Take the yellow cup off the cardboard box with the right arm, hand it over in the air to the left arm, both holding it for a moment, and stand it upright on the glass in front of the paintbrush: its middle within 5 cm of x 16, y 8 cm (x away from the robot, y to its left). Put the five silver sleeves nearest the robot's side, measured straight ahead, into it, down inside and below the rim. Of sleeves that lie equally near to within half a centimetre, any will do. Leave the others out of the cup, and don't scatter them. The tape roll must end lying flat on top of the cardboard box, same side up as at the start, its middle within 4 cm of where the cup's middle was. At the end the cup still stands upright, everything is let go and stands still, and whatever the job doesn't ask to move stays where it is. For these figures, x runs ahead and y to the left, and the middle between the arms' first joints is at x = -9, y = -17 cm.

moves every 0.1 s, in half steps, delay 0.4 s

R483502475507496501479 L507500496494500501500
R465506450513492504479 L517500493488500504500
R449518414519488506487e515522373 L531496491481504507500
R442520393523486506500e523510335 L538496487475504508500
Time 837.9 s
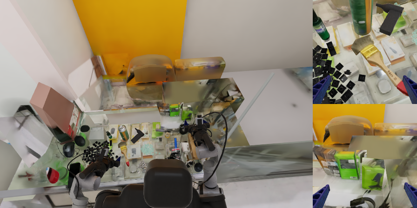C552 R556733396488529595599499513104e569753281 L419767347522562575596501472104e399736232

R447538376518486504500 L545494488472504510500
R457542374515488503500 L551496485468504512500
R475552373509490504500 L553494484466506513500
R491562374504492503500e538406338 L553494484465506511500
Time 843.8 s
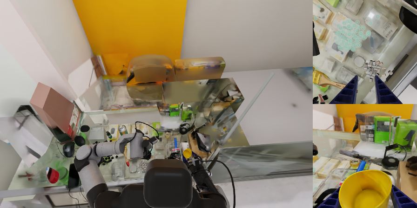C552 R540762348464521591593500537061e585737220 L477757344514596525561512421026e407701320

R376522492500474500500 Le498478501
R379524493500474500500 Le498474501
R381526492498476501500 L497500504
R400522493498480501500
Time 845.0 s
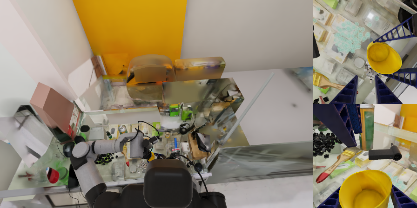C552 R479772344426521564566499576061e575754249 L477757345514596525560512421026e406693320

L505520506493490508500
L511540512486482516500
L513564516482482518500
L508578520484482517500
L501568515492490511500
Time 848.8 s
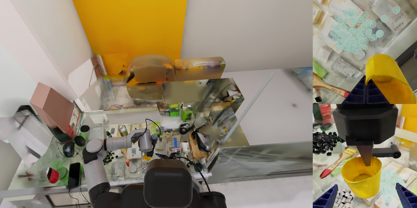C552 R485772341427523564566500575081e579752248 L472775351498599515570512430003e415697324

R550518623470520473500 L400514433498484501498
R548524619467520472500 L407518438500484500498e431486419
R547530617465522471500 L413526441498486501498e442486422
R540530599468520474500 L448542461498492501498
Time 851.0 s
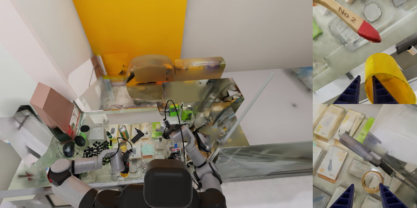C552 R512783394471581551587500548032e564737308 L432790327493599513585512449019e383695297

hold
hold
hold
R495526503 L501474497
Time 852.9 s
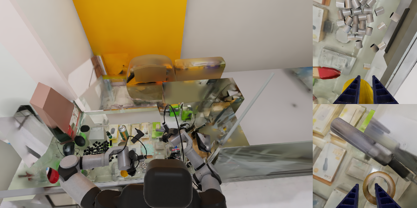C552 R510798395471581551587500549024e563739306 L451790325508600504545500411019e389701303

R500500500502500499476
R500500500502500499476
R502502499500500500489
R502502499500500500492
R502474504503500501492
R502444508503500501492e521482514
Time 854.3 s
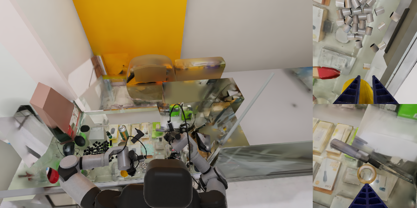C552 R517778391478573564594499534000e571741301 L450790325508600503545499411019e389701303

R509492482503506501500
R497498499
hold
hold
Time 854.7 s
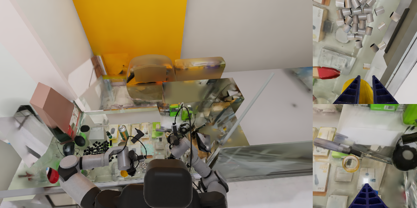C552 R526773384493572569599497513000e573744297 L450790325508600503545499411019e389701303

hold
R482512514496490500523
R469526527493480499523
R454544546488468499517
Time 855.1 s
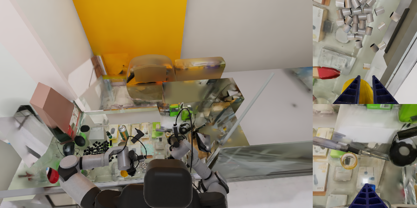C552 R527773382494571570599497512000e573744296 L450790325508600503545499411019e389701303

R442560557483458498500
R447562559483462498500
R452562552486468498500
R475560529493482499500
R494556510
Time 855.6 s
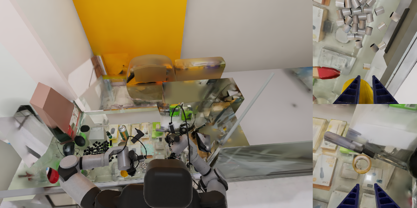C552 R520779387483575564596498527022e572742299 L450790325508600503545499411019e389701303

R501546497
R501532497
R500514500
R500506500
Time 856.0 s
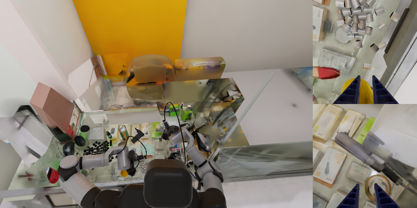C552 R510792397470580552587500549023e565736309 L450790325508600503545499411019e389701303

hold
hold
hold
hold
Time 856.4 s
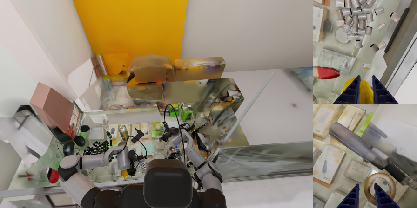C552 R511797397471580552587500549023e564737308 L450790325508600503545499411019e389701303

R500500500499500498477
R500500500499500498477
R500500500500500500489
R500500500500500500492
R502500499500500500492
R502500499500500500492
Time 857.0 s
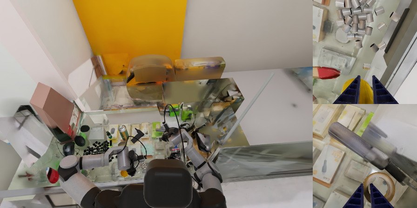C552 R511797397471581552587500549010e564737308 L450790325508600503545499411019e389701303

hold
hold
R499474494
R496448488
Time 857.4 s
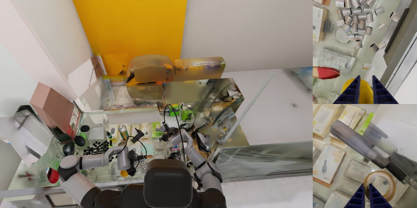C552 R510797397471581552587500549009e564737308 L450790325508600503545499411019e389701303

R505422479504508503492
R516410469507518501492
R547416451513536500492
R566424436517550502492
R582446424519556501492
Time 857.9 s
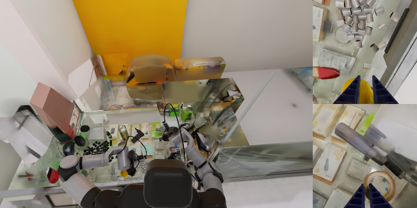C552 R511791395472581552588500548009e566737307 L450790325508600503545499411019e389701303

R583456421520554503492
R586480415517552502492
R592494416516552501492
R591508415514548502492
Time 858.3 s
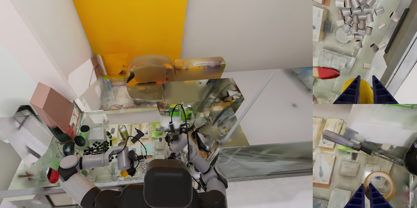C552 R523775384490575565598497519009e572741300 L450790325508600503545499411019e389701303

R591514415514546502492
R587522437509532500492
R578526459504518500492e518514414
R574522482503510501493e518506421
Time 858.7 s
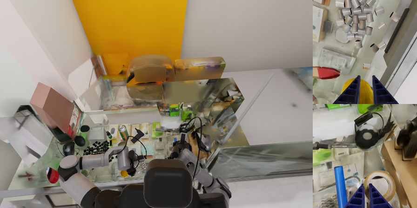C552 R543771368518566573598498478008e576748286 L450790325508600503545499411019e389701303

R562528490
R542524498
R521524498
R506516499
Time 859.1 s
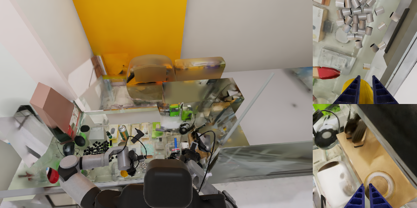C552 R560775357532561572591500459008e581751270 L450790325508600503545499411019e389701303

R502506499e493504490
Re492504493
hold
hold
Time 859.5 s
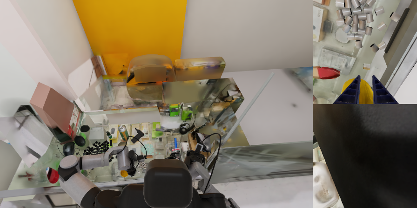C552 R567779357533561572591500458008e585750263 L450790325508600503545499411019e389701303

hold
R501498502500500500515 L502522499
R501500502500500500515 L502542499
R500500500500500500512 L500544496
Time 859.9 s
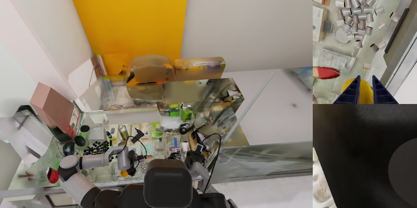C552 R567780357533562571591500458008e584751262 L450790325508600503545499411019e389702303

L499534498
R496476497502500499500 L500518500
R493450495e480510506 L500506500
R469448480515498494500e465516475
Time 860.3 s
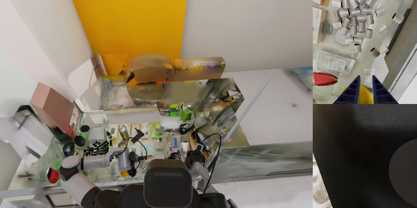C552 R567779357533562572591500458021e584751262 L451795325508600504545500410019e389704303

R453462461527500491500
R447490453519498493500
R458494468512498496500
R479498486e478506471
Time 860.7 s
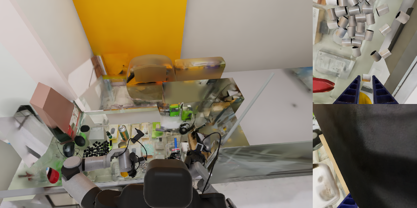C552 R566773356535559573591499458022e582752262 L451798325508600504545500411019e390706303

R491500496e484504481
hold
hold
hold
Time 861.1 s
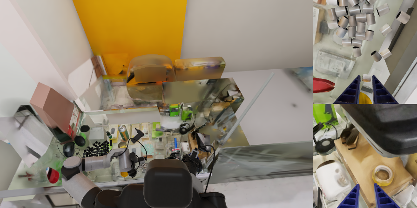C552 R559769349537547580591500458022e577754254 L451798325508600504545500411019e390706303

L500500500500500500481
L499500498500500500481
L499500498500500500491
L500500500500500500491
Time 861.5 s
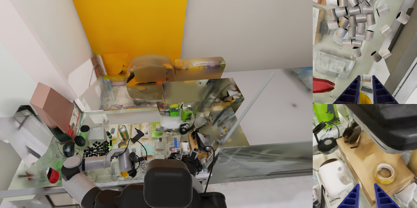C552 R558769349537547580591501458022e575754252 L451798325508600504545500411019e390706303

L500500500500500500491
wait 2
L500476500
L500452500
L495418503
L488398499502502504491
L452436491498506510491
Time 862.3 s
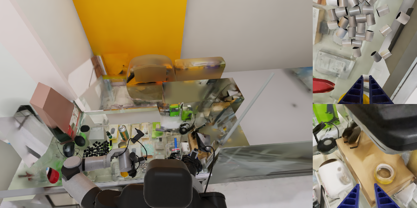C552 R558769349537547580591500458022e575754252 L451798325508600503545499411010e390705303

L421480478497510515491
L436528477495504512491
L473554487e495536487
L493552495e502542495
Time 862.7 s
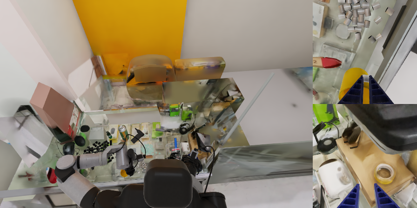C552 R558769349537547580591500458022e575754252 L448783324506600502544499410010e387697302

L498538496
L501520502
L499508498
hold
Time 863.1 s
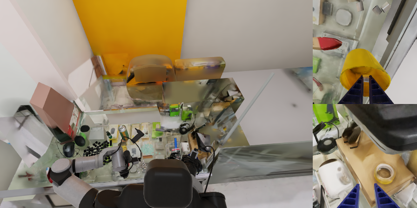C552 R558769349537547580591500458022e575754252 L438788321500600500541500409010e384696298

hold
hold
L498500501501500502514
L498500501501500502510
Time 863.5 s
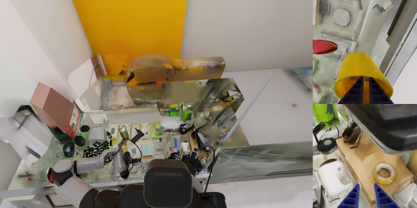C552 R558769349537547580591500458022e575754252 L438791320500600500541500409010e384699298

L500500500500500500508
hold
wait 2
L500474500
L503450501
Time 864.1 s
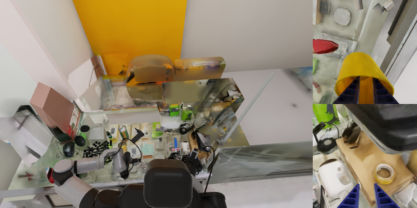C552 R558769349537547580591500458022e575754252 L438792321500600500541500409020e384699298

L527440509502478499500
L548444511504458498500
L571468515507442496500
L582488514507432496500
L587498511505430497500
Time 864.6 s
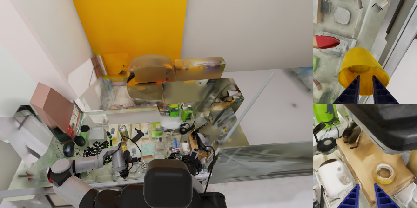C552 R558769349537547580591500458022e575754252 L439785320500600499545499411020e385697298

L584498515507428496500e564552550
L582502514507430496500e566546545
L578506511505432497500
L559530510504450498500
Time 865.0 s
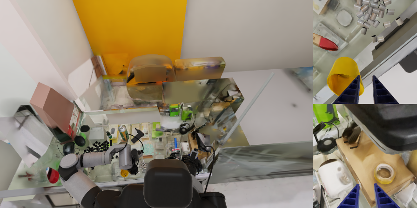C552 R558769349537547580591500458022e575754252 L453780322501600503580501440020e392702307

L539552507502466499500
L518552500500482500500e518514504
L505542497e506500503
L496520502
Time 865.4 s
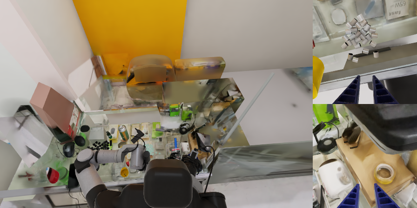C552 R558769349537547580591500458022e575754252 L469781325500600508599501486020e405710315

L498508501
hold
hold
hold
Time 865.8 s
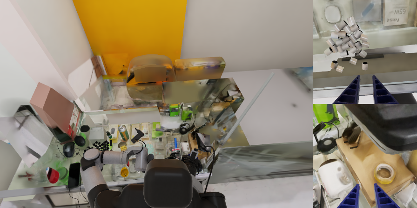C552 R558769349537547580591500458022e575754252 L473790325500600509600500498020e409714317

hold
L500520500
L500540500
L498542496
L498534496
L499518498
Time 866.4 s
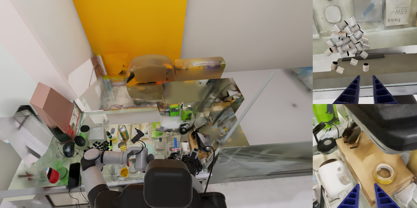C552 R558769349537547580591500458022e575754252 L473791326500600509600500498020e409715317

L499506498
hold
hold
L502500499499500498480
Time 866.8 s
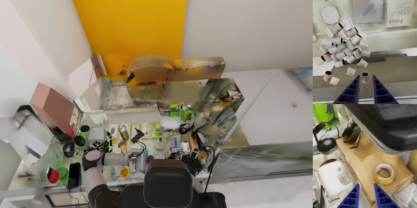C552 R558769349537547580591500458022e575754252 L473798325500600509600500498020e410718315

L502500499499500498480
L498500501500498500492
L498500501500500500494
L498500501500500500494
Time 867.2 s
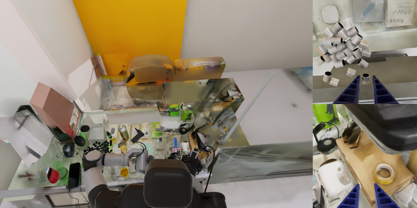C552 R558769349537547580591500458022e575754252 L473798325500600509600501498020e410718315

L498500501500500500494
hold
hold
L500474500
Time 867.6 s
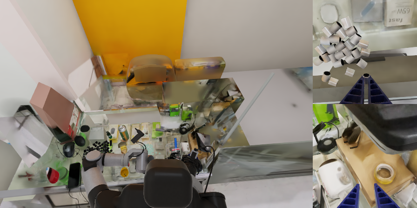C552 R558769349537547580591500458022e575754252 L473798325500600509600500498007e409718315

L500450500
L489420501500512500494
L475404499498522501494
L444434500498546501494
L417472496498568501494
L402494485495572503494
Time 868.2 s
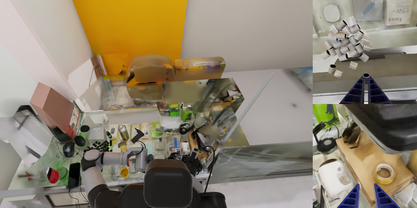C552 R558769349537547580591500458022e575754252 L472792325500600507600500497007e408714316

L404498484495572503494
L409502486495568503494
L414506486493564504494
L440532488495544503494
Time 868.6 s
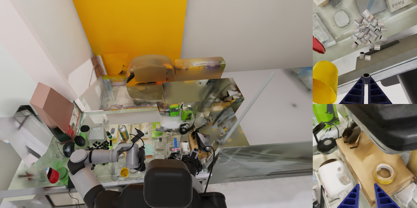C552 R558769349537547580591500458022e575754252 L459781324501600505591501459007e397703311

L465556493496522502494
L486554491498510501494
L497542495
L502522495e501524497
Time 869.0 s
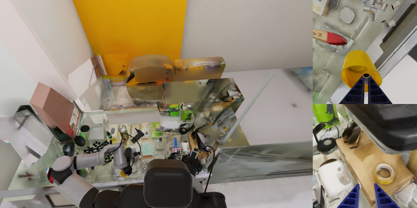C552 R558769349537547580591500458022e575754252 L441782322501600501562500421007e386695300

L500508496e501514497
hold
hold
hold
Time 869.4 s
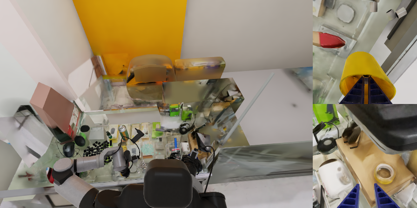C552 R558769349537547580591500458022e575754252 L438791321500600500556500417007e385698298

L503500501500500500514
L501500502500500500513
L500500500500500500510
hold
hold
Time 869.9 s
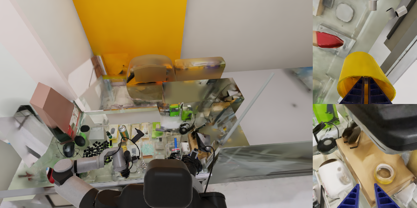C552 R558769349537547580591500458022e575754252 L438792321500600500556500417008e385699298

hold
L500472500
L500446500
L524446508501526497500
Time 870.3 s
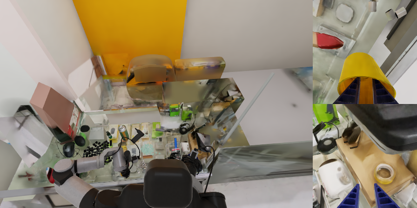C552 R558769349537547580591500458022e575754252 L438792321500600500556500417019e385699298

L548460506502550495500
L569478507503568492500
L576492508503576492500
L577500505501576493500e539538541
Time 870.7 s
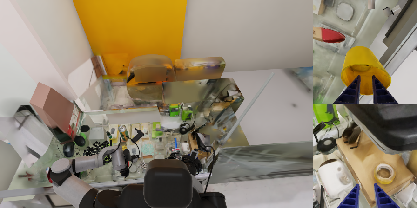C552 R558769349537547580591500458022e575754252 L438785321500600499553499415019e385696299

L571500506501574493500e542538537
L556518507501556493500
L539538507502538495500
L520546499499518498500
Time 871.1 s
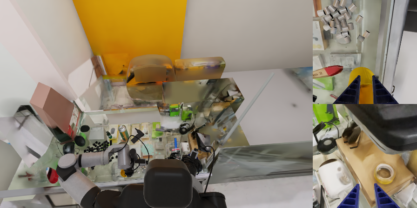C552 R558769349537547580591500458022e575754252 L450781322504600499513499401019e389698305

L507542496
L501524497
L501508497
hold
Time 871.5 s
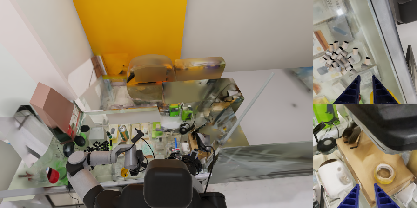C552 R558769349537547580591500458022e575754252 L462786323508600498469500405019e396705310

hold
L502522499
L502542499
L499542494
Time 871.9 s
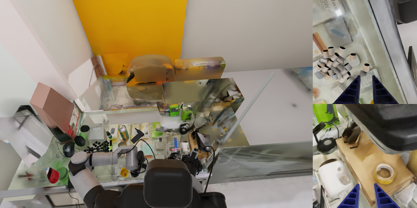C552 R558769349537547580591500458022e575754252 L462790323508600497469499405019e397708310

L500532496
L502518499
L502508499
hold
hold
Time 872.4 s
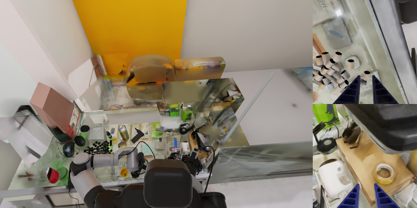C552 R558769349537547580591500458022e575754252 L462797323508600497469500405019e398711310

hold
L500500500500500500481
L500500500500500500481
L500500500500500500492
L500500500500500500494
